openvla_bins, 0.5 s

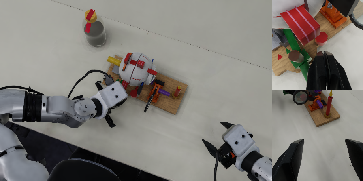R 190 104 810, -54 -44 72, 75 -64 17, 57. L -36 24 919, 63 -17 76, 48 85 -21, 0. Camera 941, 0 -26 -97

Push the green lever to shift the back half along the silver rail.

128 128 128 128 128 128 177 96 140 113 152 148 78 83
